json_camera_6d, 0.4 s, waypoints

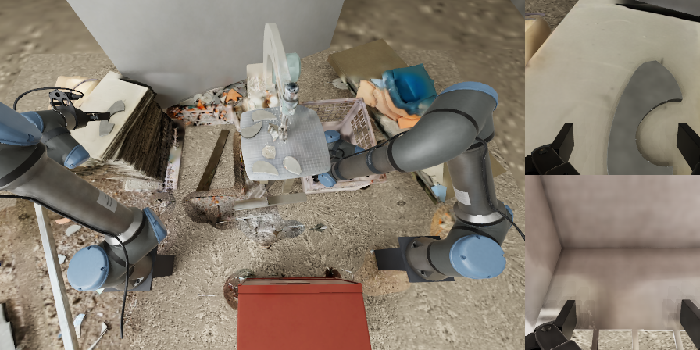R 310 70 1116, 4 78 63, 100 -8 4, 87. L -702 -260 910, -2 -38 93, 100 -1 2, 87. Camera 1143, 1 -38 -92
{"right": {"position": [0.310, 0.070, 1.116], "rotation": [-0.081, -0.621, 0.779, 0.996, -0.079, 0.041], "gripper": 0.087}, "left": {"position": [-0.702, -0.260, 0.910], "rotation": [-0.007, -0.926, -0.377, 1.000, -0.015, 0.017], "gripper": 0.087}}

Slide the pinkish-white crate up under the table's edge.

{"right": {"position": [0.308, 0.096, 1.103], "rotation": [-0.102, -0.619, 0.779, 0.994, -0.101, 0.049], "gripper": 0.087}, "left": {"position": [-0.702, -0.260, 0.910], "rotation": [-0.008, -0.927, -0.376, 1.000, -0.016, 0.017], "gripper": 0.088}}
